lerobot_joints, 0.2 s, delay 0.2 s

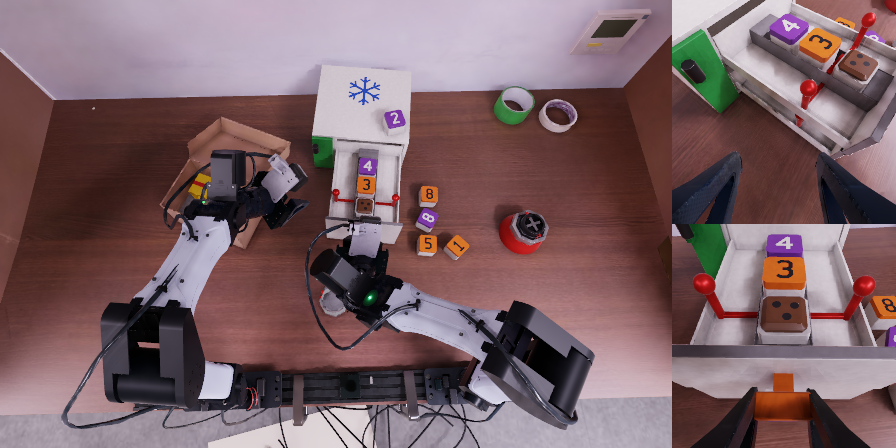R joints 55 92 46 -8 48 46, 301 -28 109, 83 -10 -55, -12 -99 0, 32. L joints -6 92 60 -20 38 39, 383 108 151, 42 -66 -62, -85 -53 0, 48. Camera 29 34 894, 36 -1 -93, -2 -100 0
{"right_j1.pos": 54.8, "right_j2.pos": 92.3, "right_j3.pos": 46.0, "right_j4.pos": -8.2, "right_j5.pos": 48.1, "right_j6.pos": 46.3, "right_grip.pos": 34, "left_j1.pos": -6.4, "left_j2.pos": 92.3, "left_j3.pos": 59.5, "left_j4.pos": -19.7, "left_j5.pos": 37.8, "left_j6.pos": 39.0, "left_grip.pos": 52}

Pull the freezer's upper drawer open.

{"right_j1.pos": 55.0, "right_j2.pos": 91.3, "right_j3.pos": 44.9, "right_j4.pos": -8.6, "right_j5.pos": 47.5, "right_j6.pos": 46.4, "right_grip.pos": 20, "left_j1.pos": -6.4, "left_j2.pos": 92.3, "left_j3.pos": 59.5, "left_j4.pos": -19.7, "left_j5.pos": 37.8, "left_j6.pos": 39.0, "left_grip.pos": 51}
